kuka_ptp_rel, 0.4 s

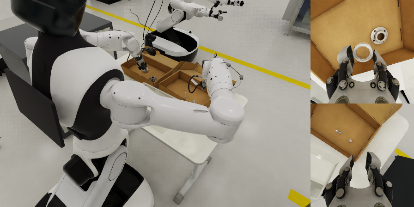R joints -12 -27 5 -95 -8 4 53, 528 -288 175, 46 25 -85, 47 -88 0, 33. L joints 18 -56 -4 -67 11 8 -58, 577 193 71, 31 -15 -94, -43 -90 0, 52. Camera -307 -582 879, 57 44 -69, 61 -79 0

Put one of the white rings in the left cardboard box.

R: GRIP(34.2)
L: PTP_REL {A1 2.61, A2 -2.41, A3 -1.02, A4 5.97, A5 1.51, A6 -2.41, A7 1.96}
L: GRIP(11.6)
